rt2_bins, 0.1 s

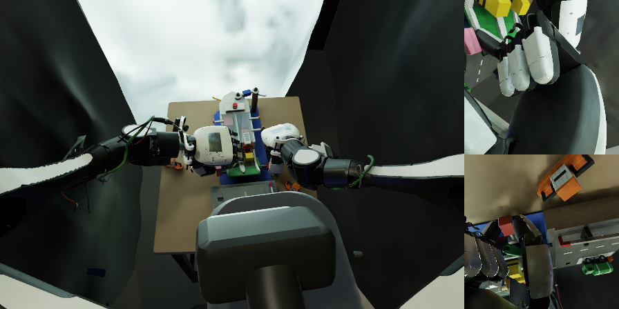R 418 -92 23, -11 56 -82, -99 -5 10, 17, tips 44 94 64, 45 51 70, 22 75 5, 35 74 -9, 46 75 -28. L 385 57 71, -45 -21 -87, 15 -98 16, 13, tips 40 -93 70, 39 -52 72, 22 -73 14, 35 -74 -2, 50 -73 -16. Camera 22 43 765, 51 -3 -86, -4 -100 1

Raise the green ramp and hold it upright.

0 128 128 128 128 128 128 255 128 128 128 128 128 128 128 128 128 128 128 128 128 128 128 130 128 128 127 140 128 179 128 128 128 128 128 128 128 128 128 128 128 128 128 128 128
